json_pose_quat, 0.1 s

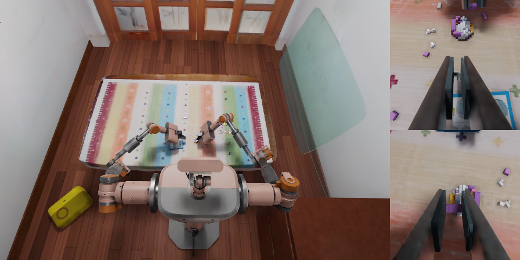R 473 -16 53, -11 50 -86, 99 16 -3, 14. L 489 92 57, 5 -73 -68, -100 -6 0, 6. Camera -184 26 1425, 48 -1 -88, 1 -100 2
{"right": {"position": [0.473, -0.016, 0.053], "rotation": [0.213, -0.626, -0.732, -0.163], "gripper": 0.014}, "left": {"position": [0.489, 0.092, 0.057], "rotation": [0.271, 0.668, -0.629, 0.292], "gripper": 0.006}}

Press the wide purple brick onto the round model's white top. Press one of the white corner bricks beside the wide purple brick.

{"right": {"position": [0.482, 0.000, 0.048], "rotation": [0.215, -0.639, -0.721, -0.163], "gripper": 0.009}, "left": {"position": [0.479, 0.116, 0.058], "rotation": [0.283, 0.664, -0.620, 0.307], "gripper": 0.001}}
